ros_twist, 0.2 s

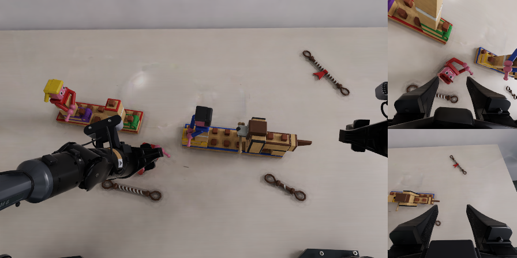R 244 -329 209, 58 -6 -81, -8 -100 2, 64. L 254 128 63, 39 -25 -89, 12 -94 32, 63. Camera -4 8 698, 47 -1 -88, -2 -100 0

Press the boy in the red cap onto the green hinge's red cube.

right_twist: {linear: {x: -0.016, y: -0.027, z: 0.004}, angular: {x: 0.03, y: -0.01, z: -0.21}}
right_gripper: {position: 0.064}
left_twist: {linear: {x: 0.001, y: 0.000, z: -0.002}, angular: {x: 0.28, y: 0.12, z: -0.42}}
left_gripper: {position: 0.063}
